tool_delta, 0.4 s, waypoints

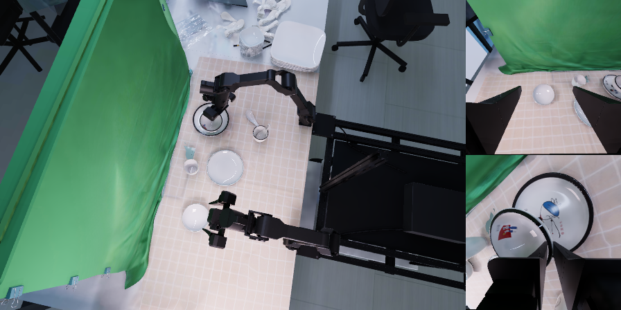R -74 1240 592, -20 96 -18, 57 27 77, 6. L -86 1007 80, -76 63 18, 23 0 97, 86. Camera 1322, 0 96 29, 100 0 0

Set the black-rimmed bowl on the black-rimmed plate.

R525528493500504510494 L500500500500500500501
